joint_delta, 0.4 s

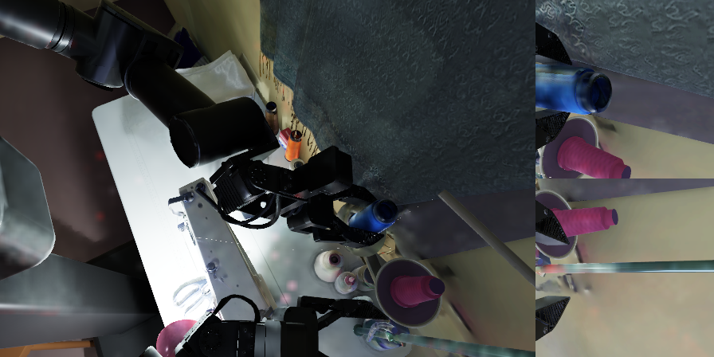R joints 40 -32 -1 -134 -34 4 -50, 372 -397 361, 83 -48 -28, -50 -86 0, 58. L joints -42 1 -71 -92 59 31 53, 472 -241 346, 75 -44 -50, -50 -86 1, 50. Camera 243 -290 862, 19 36 -92, 89 -46 0

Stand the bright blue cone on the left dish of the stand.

R500500500500500500500501 L498501500501500503502458
